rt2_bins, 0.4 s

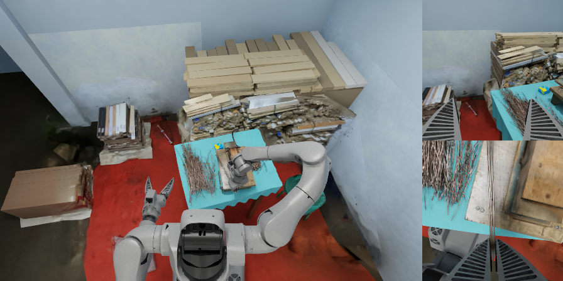R 345 -162 124, 0 0 -100, 42 -91 0, 7. L 348 248 254, 94 -2 -33, -3 -100 -1, 119. Camera -130 -29 1353, 55 1 -83, 1 -100 0

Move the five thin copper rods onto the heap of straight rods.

0 131 151 129 127 127 121 247 128 128 128 128 128 128 2
